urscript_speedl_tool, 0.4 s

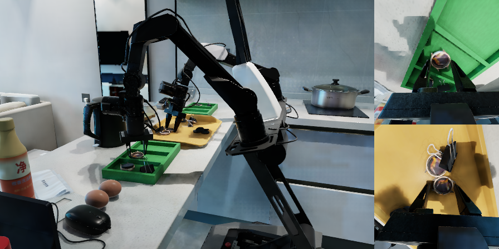R -73 369 1205, -26 94 -23, -66 0 75, 54. L -169 356 862, -3 99 16, 95 -2 30, 43. Camera 389, 0 28 96, 100 0 0

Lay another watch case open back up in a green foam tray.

speedl(in_tool([0.001, 0.001, 0.008, 0.00, 0.01, -0.01]), a=5) # right
rq_move(171) # right
speedl(in_tool([-0.002, 0.000, 0.008, -0.01, -0.01, 0.00]), a=5) # left
rq_move(107) # left
